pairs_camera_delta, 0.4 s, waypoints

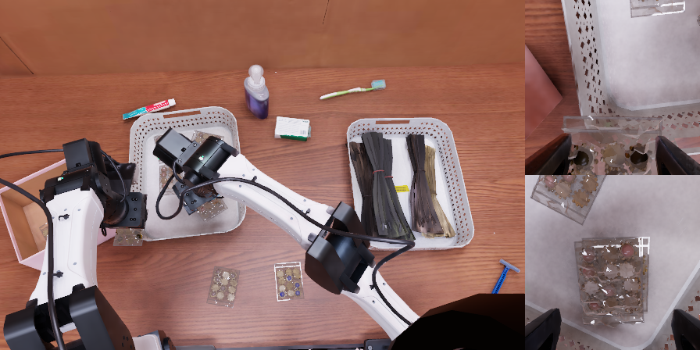R -128 37 867, -16 22 96, 82 -51 25, 67. L -275 86 819, 4 25 97, 100 -1 -4, 52. Camera 896, 0 -42 -91

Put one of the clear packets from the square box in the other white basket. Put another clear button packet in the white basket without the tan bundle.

R: position x=+54 y=+34 z=-41 rotation rx=-0.6 ry=+6.1 rz=+9.0 grip=+1 | L: position x=+49 y=-57 z=+43 rotation rx=+0.4 ry=-1.6 rz=-2.7 grip=-41
